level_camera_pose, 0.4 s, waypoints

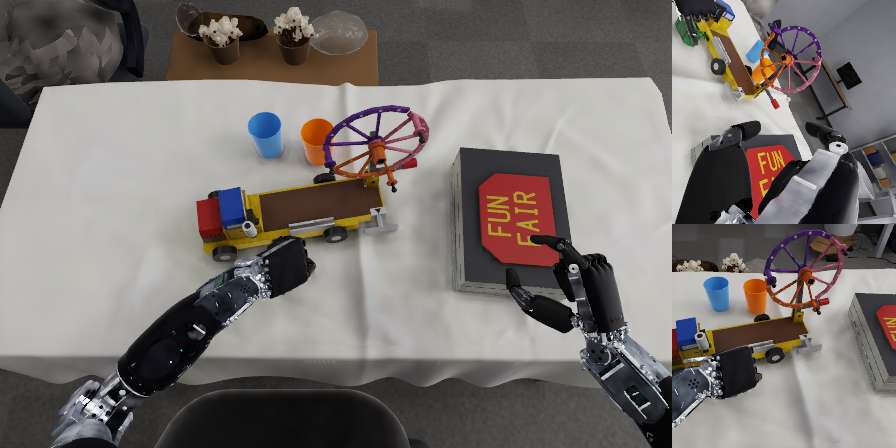R 255 571 212, -61 21 76, 37 -77 52, 47, tips 28 6 146, 17 75 142, 2 26 75, -14 30 76, -32 34 79. L -94 746 265, -8 86 50, 98 -2 19, 69, tips -16 2 143, -7 93 137, 6 33 70, 22 35 69, 39 39 69. Camera 772, 0 91 42, 100 0 0
R564643303439521576537423552047t500500500i500500500m500500500r500500500l500500500 L477686316492586550598498519069t500500500i500500500m500500500r500500500l500500500

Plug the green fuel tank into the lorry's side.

R564643303439522576537423552050i500499500 L476686318492586550598499518023
